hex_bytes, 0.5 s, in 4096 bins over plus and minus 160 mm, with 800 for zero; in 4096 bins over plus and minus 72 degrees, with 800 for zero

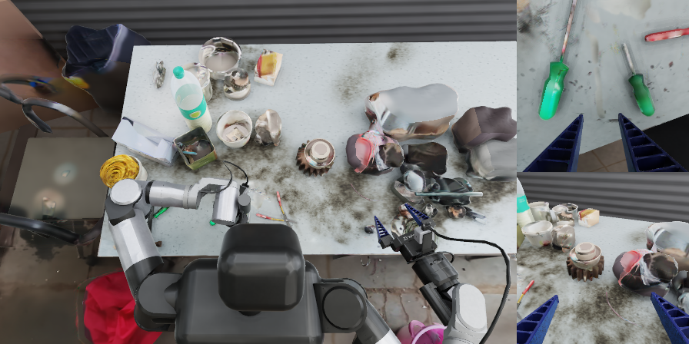R 403 912 189, -34 27 90, 93 -2 36, 103. L -104 1100 192, 0 100 0, 91 0 -42, 41. Camera 1171, -1 94 33, 100 1 0

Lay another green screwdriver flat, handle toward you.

80080080080080080000082F51B91E8047FDA4D99B
